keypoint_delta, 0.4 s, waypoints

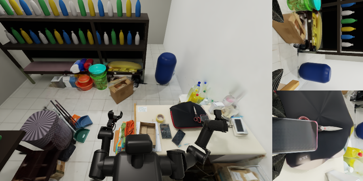R 710 1024 533, 7 84 54, 99 -1 -10, 77. L -200 1092 718, 15 26 95, 99 -1 -15, 95. Camera 1186, 1 73 69, 100 -1 0

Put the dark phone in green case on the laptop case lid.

R396529603517497502485493509
